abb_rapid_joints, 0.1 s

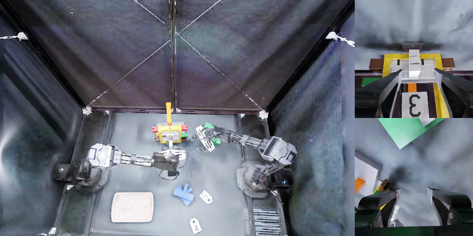R joints -37 0 36 25 35 89, 181 -128 71, 2 42 -91, -80 -53 -26, 50. L joints 2 29 -6 38 75 73, 146 17 94, 61 7 -79, -10 100 2, 46. Camera -241 -32 1236, 45 1 -89, 2 -100 0
T_ROB_R: MoveAbsJ [-37.3,-0.3,35.9,25.3,35.1,89.0], vmax, fine, tool0;
T_ROB_R: g_MoveTo 50.3;
T_ROB_L: MoveAbsJ [1.7,29.3,-5.6,38.4,74.6,72.6], vmax, fine, tool0;
T_ROB_L: g_MoveTo 45.6;

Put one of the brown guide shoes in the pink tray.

T_ROB_R: MoveAbsJ [-42.9,3.4,31.2,31.8,38.7,97.5], vmax, fine, tool0;
T_ROB_R: g_MoveTo 50.4;
T_ROB_L: MoveAbsJ [1.6,28.6,-6.4,39.0,75.1,73.3], vmax, fine, tool0;
T_ROB_L: g_MoveTo 44.9;
